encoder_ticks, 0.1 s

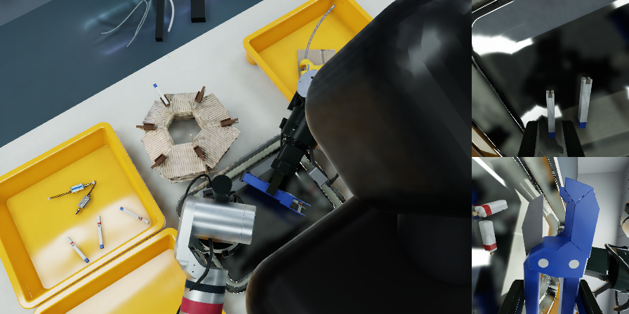R joints -44 -17 10 -45 -85 94 55, 222 -38 53, -41 84 -35, -16 32 94, 45. L joints -21 21 -33 -111 12 97 66, 200 119 18, 0 0 -100, -34 -94 0, 19. Camera 89 156 891, 28 -19 -94, -57 -82 0
1551,1855,2160,1535,1085,3112,2669,45,1808,2288,1678,784,2190,3148,2802,19

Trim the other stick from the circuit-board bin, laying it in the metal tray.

1551,1855,2160,1535,1085,3112,2669,44,1806,2291,1679,753,2194,3177,2796,20
